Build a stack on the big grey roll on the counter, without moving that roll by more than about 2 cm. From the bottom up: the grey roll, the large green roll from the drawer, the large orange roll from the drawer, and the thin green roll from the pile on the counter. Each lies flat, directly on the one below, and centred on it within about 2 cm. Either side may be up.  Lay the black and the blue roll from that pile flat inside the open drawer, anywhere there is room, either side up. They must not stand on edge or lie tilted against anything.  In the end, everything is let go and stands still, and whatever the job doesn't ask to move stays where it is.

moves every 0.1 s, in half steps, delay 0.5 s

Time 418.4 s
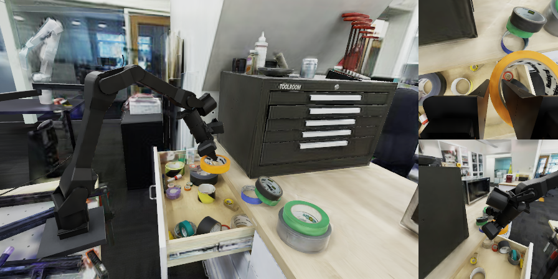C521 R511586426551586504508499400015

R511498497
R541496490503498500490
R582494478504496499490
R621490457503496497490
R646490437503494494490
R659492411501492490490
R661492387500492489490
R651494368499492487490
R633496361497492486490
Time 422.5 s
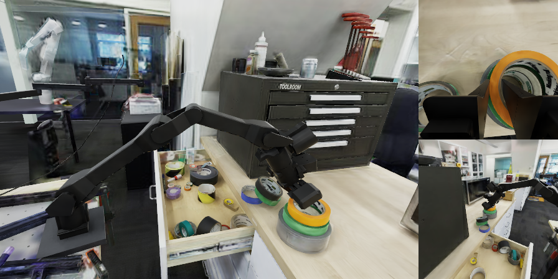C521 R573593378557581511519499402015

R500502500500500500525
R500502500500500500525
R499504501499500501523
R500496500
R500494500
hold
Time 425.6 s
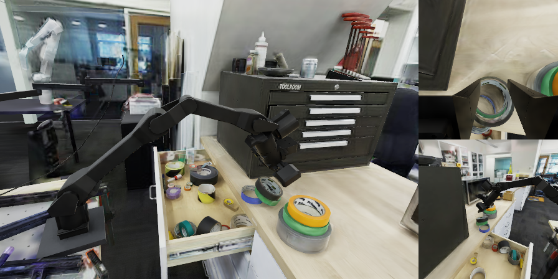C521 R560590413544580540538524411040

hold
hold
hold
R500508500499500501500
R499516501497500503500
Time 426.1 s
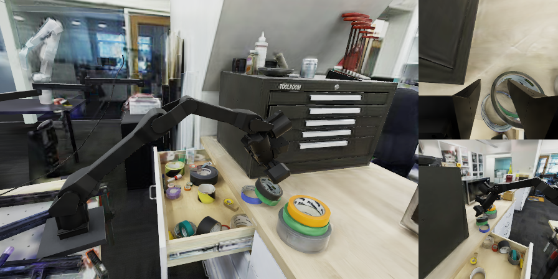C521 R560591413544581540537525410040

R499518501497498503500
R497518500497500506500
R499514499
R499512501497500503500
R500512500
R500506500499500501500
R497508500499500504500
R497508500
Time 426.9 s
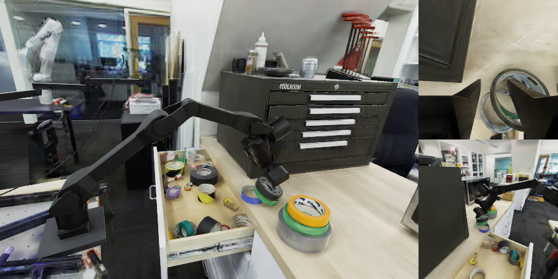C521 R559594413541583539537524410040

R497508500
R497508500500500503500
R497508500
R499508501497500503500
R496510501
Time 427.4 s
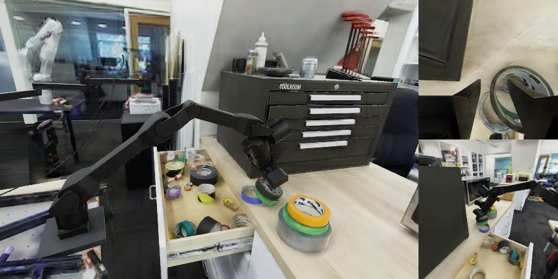C521 R558597414539584537536523410040

R496508501500500503500
R497508500
R499508501500500503500
R499504501
R500500500499500501460
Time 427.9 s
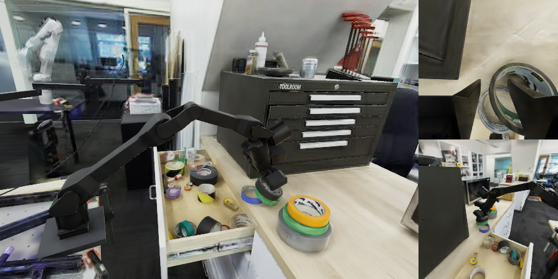C521 R558599414537586536536523410040

R500500500499500501460
R501500499500500500476
R500500500500500500487
R500502500500500500487
R500500500500500500487
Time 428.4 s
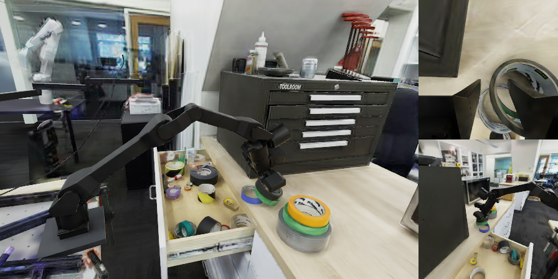C521 R557600414535586536536523410024

hold
hold
hold
hold
R504488499501500496490
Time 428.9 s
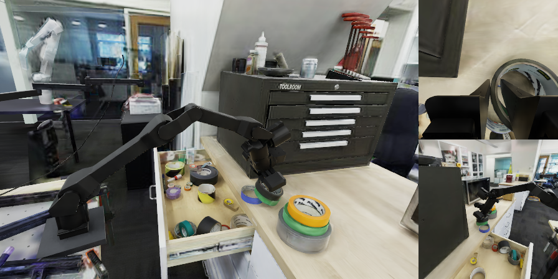C521 R557600414535586536536523410013

R509478497501500493490
R511470497503500492490
R509474497504500493490
R506474500503500492490
R503470500501500493490
R504468499501500493490
R504464499503500492490
R503478500
R501492501
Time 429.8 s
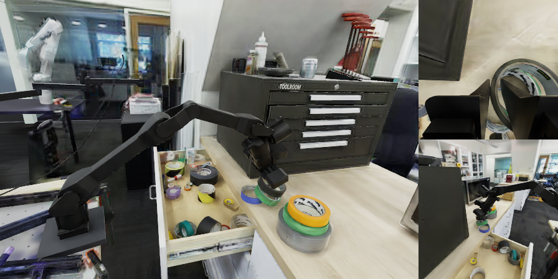C521 R559596413540584538536523410013

R499498501
R499498501
R501496501
hold
hold
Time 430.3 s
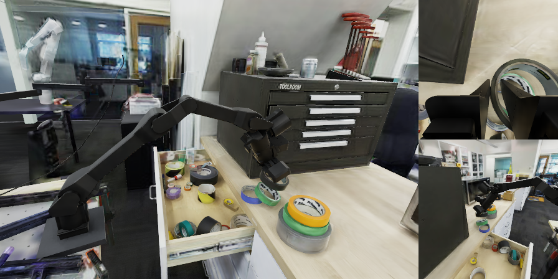C521 R560590413544581539537523410013

hold
hold
hold
hold
hold
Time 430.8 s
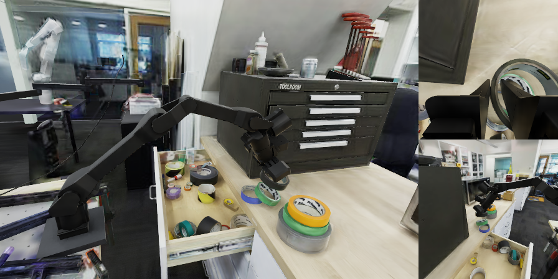C521 R560589413544581539538523410013

hold
R494500506
R487502518499500499490
R471506539494500497490
R457508556492502494490
R443508567490502493490
R430510572490502490490
R417508570489502489490
R408508566490502487490
R402506557492504486490
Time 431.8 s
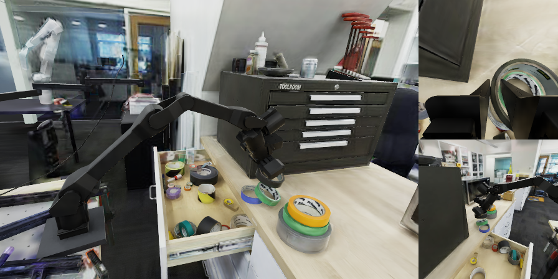C521 R554590420546581536539519410013

R401508547496504484490
R404508536496504484490
R415506525497502486490
R428502515499502487490
R445502507500502492490
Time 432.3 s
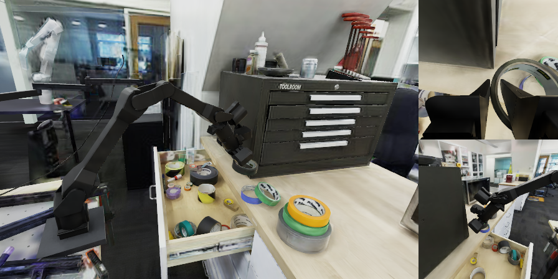C521 R533591437555579529539506408013

R467502501
R487500501
hold
hold
hold
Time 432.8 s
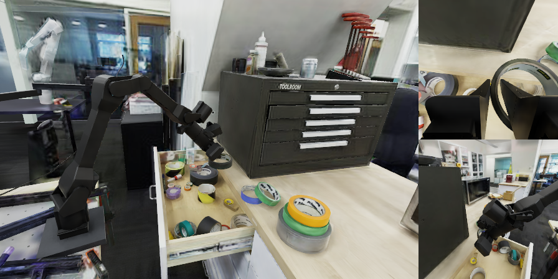C521 R513592444564572526538499408013

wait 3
R501510501
R503534506
R506564509
R504592507
R501612504
R494626500
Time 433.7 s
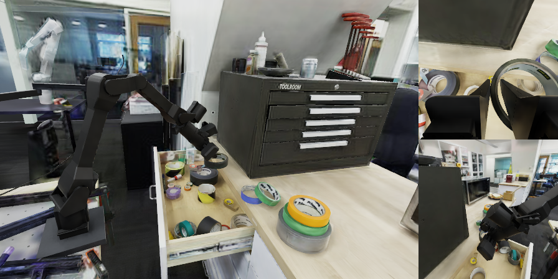C521 R512592444565572526538499407013

R490628493
R482622487
R479608481
R479592479
R482568481
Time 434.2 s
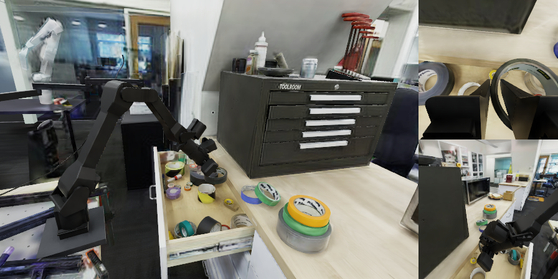C521 R512615444565572526538499407013

R487542487
R494516494
hold
hold
hold
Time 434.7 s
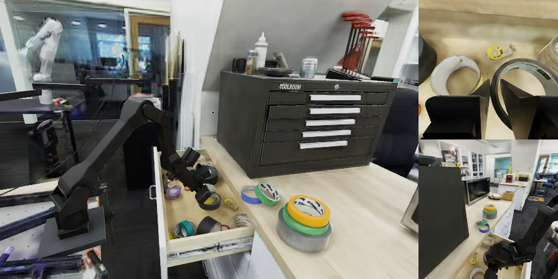C521 R507640440565572526538499407012

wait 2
R500504494499508504490
R500510492497514508490
R500516492499514510490
R500516494497510508490
R500514494499508507490
R501512496499508507490
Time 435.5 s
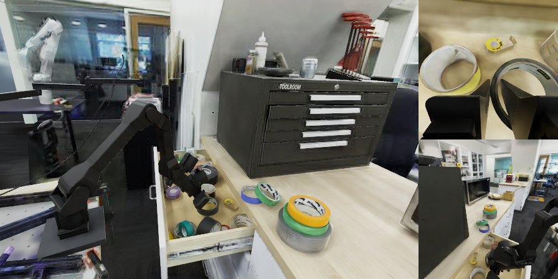C521 R506642438565572524536499407012

R500512494500508506490
R501510496499506504490
R501510499
R501508501
R500510500
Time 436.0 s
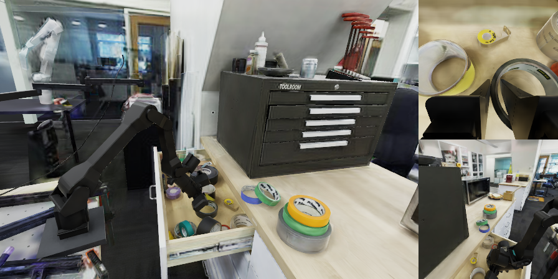C521 R506646437561577517527499404012

R499510501
R499510501
R500510500
R501510501
R501510501
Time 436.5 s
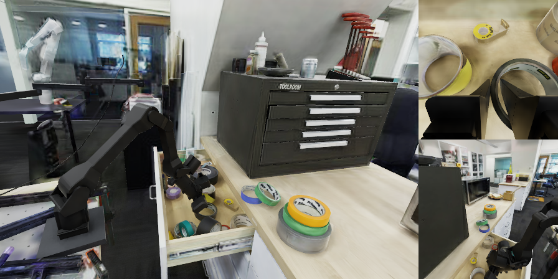C521 R506648436560579514525499403012

R501508501
R501508501
R501506501
hold
hold
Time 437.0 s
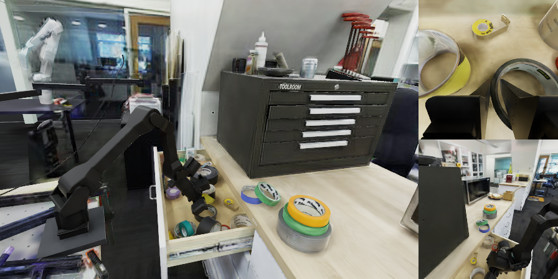C521 R505651436560579514525499403012

hold
hold
R500502500500502500528
R500502500500500500528
R499502499500500500524
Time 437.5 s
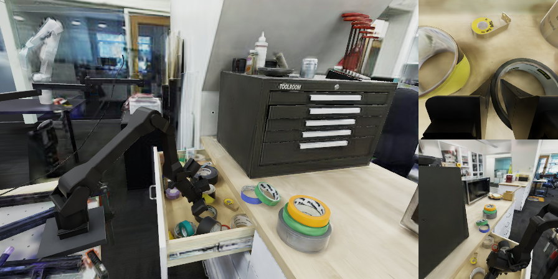C521 R506651436561578514524499403012

hold
hold
hold
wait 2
R500488500
R500476500
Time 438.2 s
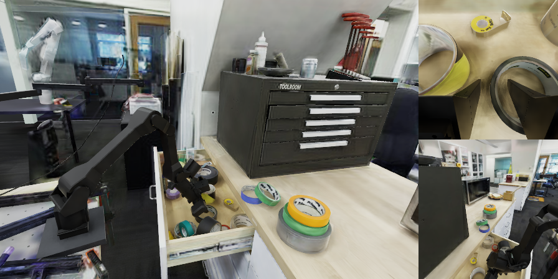C521 R506652436560578514524499403039

R500474500
R499474499
R499472499
R499472499
R501482499
R500496497
hold
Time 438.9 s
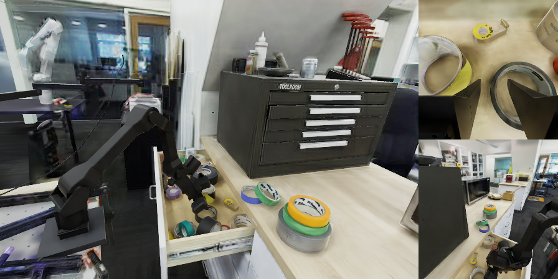C521 R506647436561578514524499403039

hold
hold
R503494500
R516478502500498503500
R532454504500498506500
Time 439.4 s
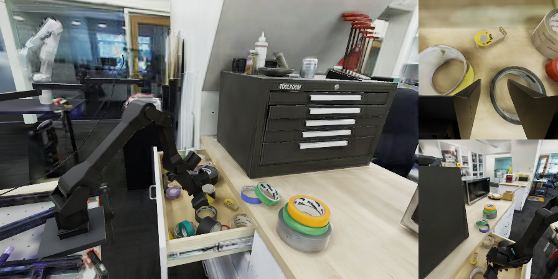C521 R506643436561578514524499403039

R547430505501496507500
R554412500503496509500
R555396493506494509500
R554382483506494509500
R547374476506494509500
R538374468504494507500
R527382465506494506500
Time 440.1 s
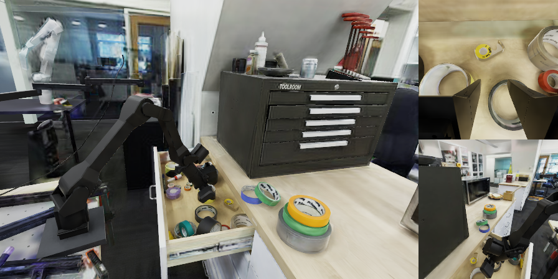C521 R514631437556581516526501403039

R516400465504494504500
R509422472503496503500
R503450483
R500480494
R500494500
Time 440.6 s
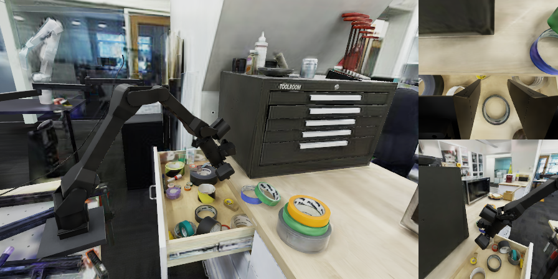C521 R526602431549584522530508405039

hold
hold
hold
hold
R510500499501500501500
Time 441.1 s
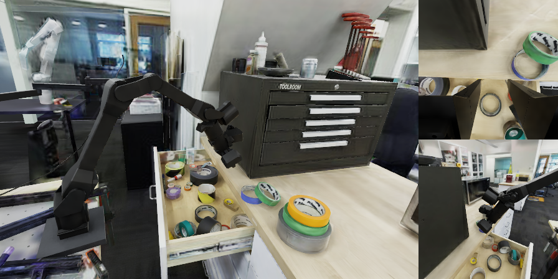C521 R527591427547585524531509405039

R533500496504498501500
R558504493507496504500
R581510482507494504500
R592512474510492504500
R596514464510492504500
R591518458511492503500
R578516457510492501500
R560514461508494500500
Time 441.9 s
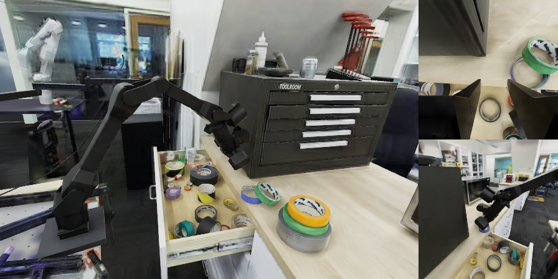C521 R537592426545585529533514407039

R534510475506496500500
R513506493
hold
hold
hold
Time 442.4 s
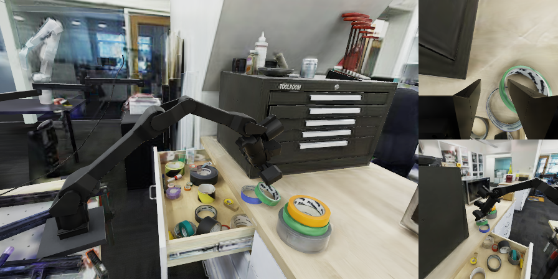C521 R558596415541583539538524410039

hold
hold
R497510500500500503500
R496514499499500504500
R497518500497500506500
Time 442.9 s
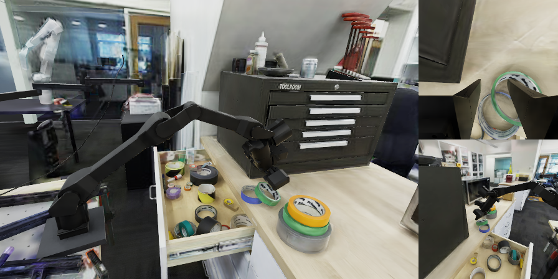C521 R560597414540582540538525411039

R496516501
R497514500499500504500
R497514500
R500508500500500503500
R499506501
R499506501
R499508501499500501500
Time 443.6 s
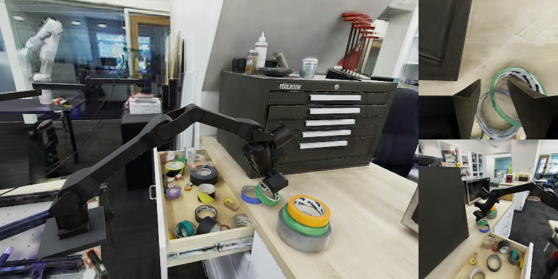C521 R559601414537584539537525411039

R497508503
R496510501
R496510501
R497508500500500503500
R499508501
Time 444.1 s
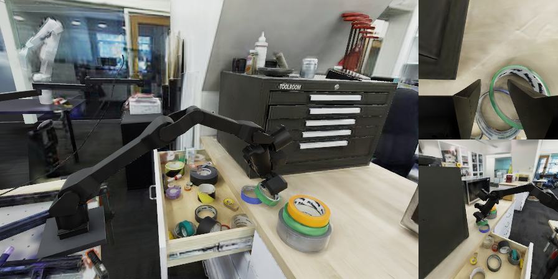C521 R559603414536585539537526411039

R497508503
R496510501
R496510501499500501500
R500504500
R500500500500500500460
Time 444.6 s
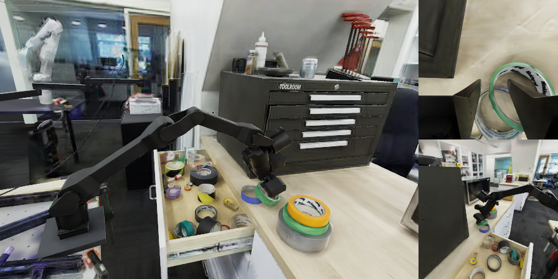C521 R558605414534586539537526411039

R500500500500502500460
R499502501500500500476
R500500500500500500490
R500500500500500500490
R500500500500500500490
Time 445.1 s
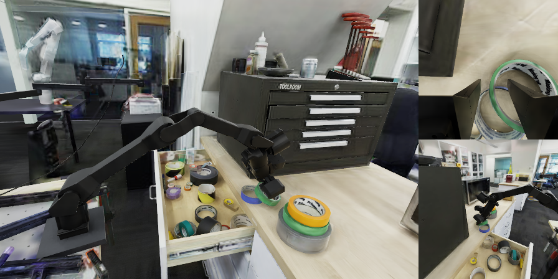C521 R557607415534586538537525410024

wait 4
R504488499
R509478497501500496490
R509472497
R509472497503500494490
R506470497504500493490
R506468497504500490490
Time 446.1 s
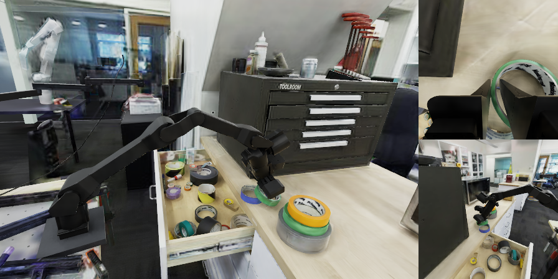C521 R557606415534586538536526410011

R504480499501500493490
R503492500
hold
hold
hold
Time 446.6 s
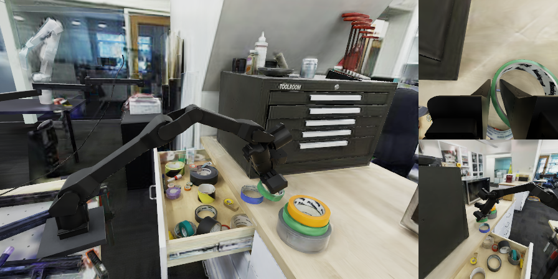C521 R559599414539583540537526411011

R513460482499506493490
R532386446495516477490
R534362435495518472490
R520416461497512483490
R504482493
R497506503
R499502501
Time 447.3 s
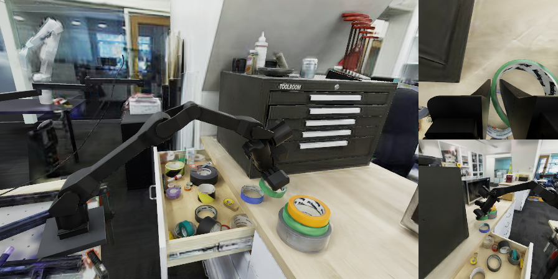C521 R562590410545581538536522409011

hold
hold
hold
R519500465494510494490
R553500386482534484490
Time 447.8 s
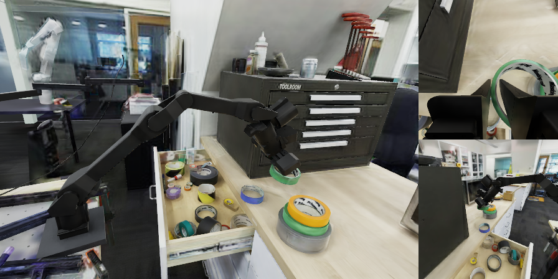C521 R565579405554577534532518407011

R571500318470554479490
R555496334475548483490
R522498422489522491490
R503502489
R499502507
hold
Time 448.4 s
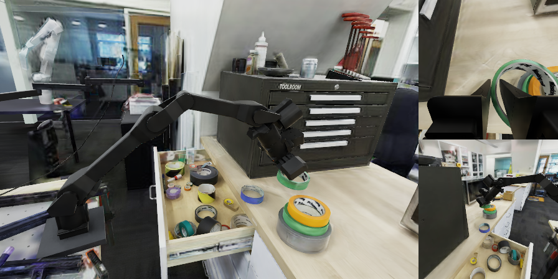C521 R573579386565575514515505401011

hold
hold
hold
hold
R501506501
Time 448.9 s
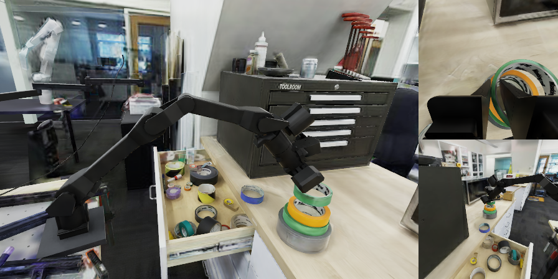C521 R576579376568573503505499400011

R501514501501500501490
R501518501
R501518501501500504490
R500514503
R500510503
R499512501
R500508503
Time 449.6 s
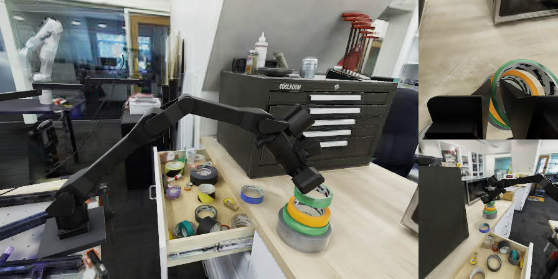C521 R576581376568573503505500400010

R500508500
R500508500
R500510500
R500510500
R500510500
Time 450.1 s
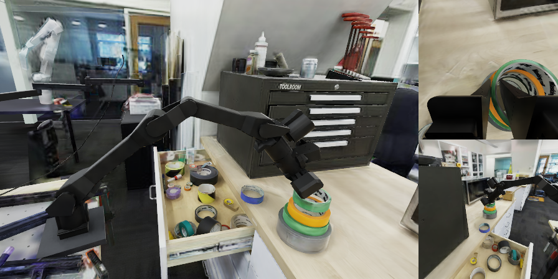C521 R576584376567574504505500400010

R500512500
R500512500
R500510500
R500510500
R500506500
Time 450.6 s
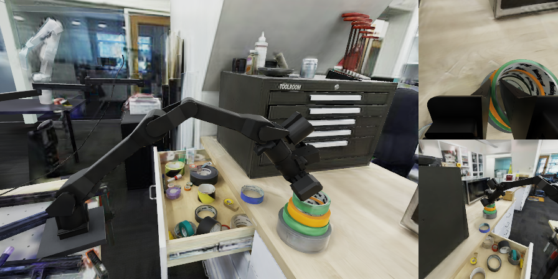C521 R576586376567574504505500400010

hold
hold
hold
R500502500501500501529
R500502500501500501529
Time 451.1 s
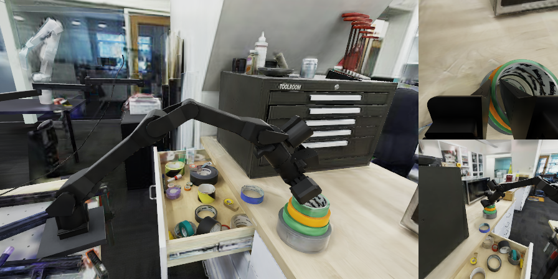C521 R576587376567574504505500400010

R500502500501500501526
hold
hold
hold
hold
hold
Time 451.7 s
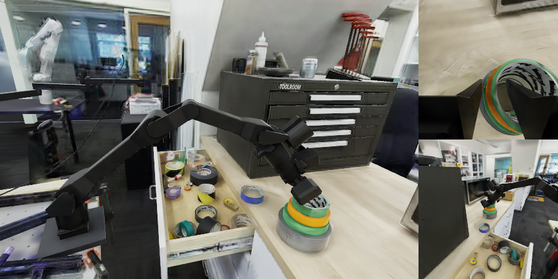C521 R576588376567574504505501400041

hold
R499488501
R497476500
R499470501
R494470503
R489474508
R486476511
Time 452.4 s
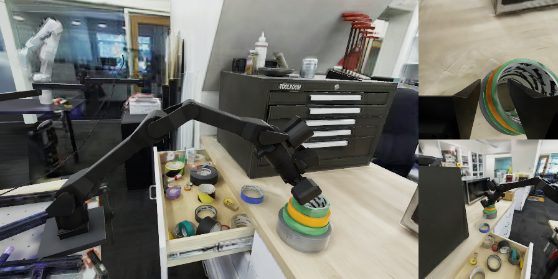C521 R576587376566575504505501400040

R486476511
R486478508
R484478510
R483480511
R482482513
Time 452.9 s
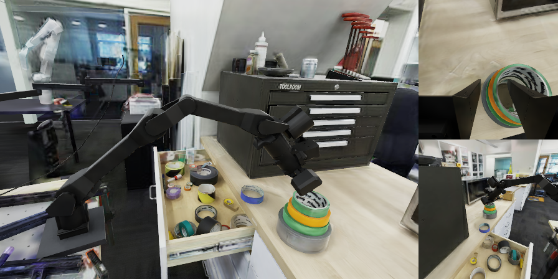C521 R574581378567574505506502400040

R486486511
R493492507
hold
hold
hold
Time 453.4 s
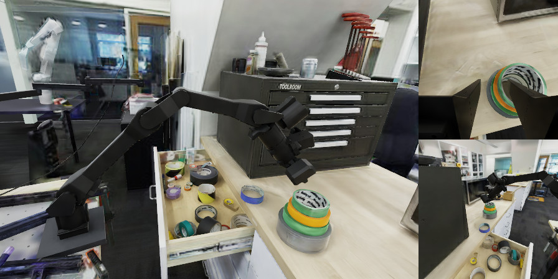C521 R571575381567574505506501400040

hold
R491520514497494506500
R470568544491482525500
R441620577487466547500
R417642593484458558500
R415626581487460552500
R436580552491472534500
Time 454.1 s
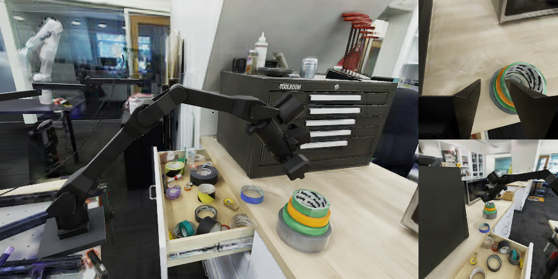C521 R569575382566575505506501400040

R472534520496488516500
R494506503
hold
hold
hold
